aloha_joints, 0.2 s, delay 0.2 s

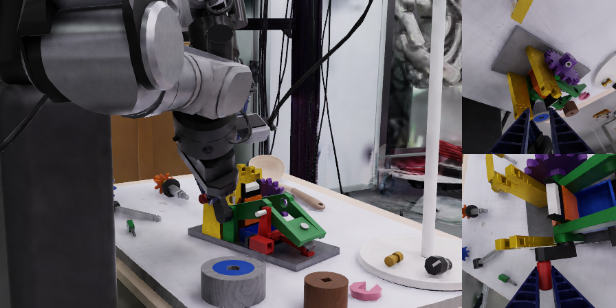R joints 8 -24 43 -116 -21 45 -57, 207 30 93, 38 60 -71, 18 -80 -58, 16. L joints -22 40 -17 -103 69 88 7, 303 134 164, -5 -46 -89, 80 -55 24, 24. Camera -261 -909 385, 47 86 -21, 88 -48 0
[-0.384, 0.692, -0.304, -1.791, 1.200, 1.541, 0.113, 0.23, 0.144, -0.416, 0.751, -2.031, -0.364, 0.793, -0.989, 0.15]

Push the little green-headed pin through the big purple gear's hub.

[-0.327, 0.702, -0.251, -1.805, 1.216, 1.541, -0.015, 0.23, 0.144, -0.416, 0.751, -2.031, -0.364, 0.793, -0.989, 0.00]
